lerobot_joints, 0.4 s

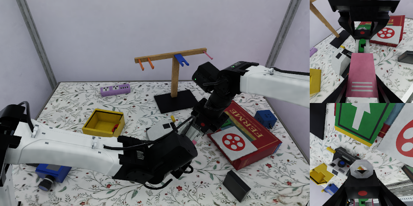R joints 38 103 88 -61 -4 80, 300 -148 137, 16 20 -97, -64 -72 -25, 50. L joints -78 110 79 -14 -38 -15, 203 -65 139, 72 -41 -56, -62 -75 -24, 50. Camera -166 0 647, 76 2 -65, 1 -100 -1
{"right_j1.pos": 38.3, "right_j2.pos": 103.1, "right_j3.pos": 88.1, "right_j4.pos": -60.6, "right_j5.pos": -3.7, "right_j6.pos": 80.3, "right_grip.pos": 53, "left_j1.pos": -78.1, "left_j2.pos": 110.2, "left_j3.pos": 78.5, "left_j4.pos": -13.8, "left_j5.pos": -38.2, "left_j6.pos": -15.3, "left_grip.pos": 53}

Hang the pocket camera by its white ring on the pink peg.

{"right_j1.pos": 38.3, "right_j2.pos": 103.3, "right_j3.pos": 88.7, "right_j4.pos": -61.0, "right_j5.pos": -3.7, "right_j6.pos": 80.3, "right_grip.pos": 38, "left_j1.pos": -76.2, "left_j2.pos": 114.0, "left_j3.pos": 83.7, "left_j4.pos": -14.2, "left_j5.pos": -36.9, "left_j6.pos": -13.5, "left_grip.pos": 37}
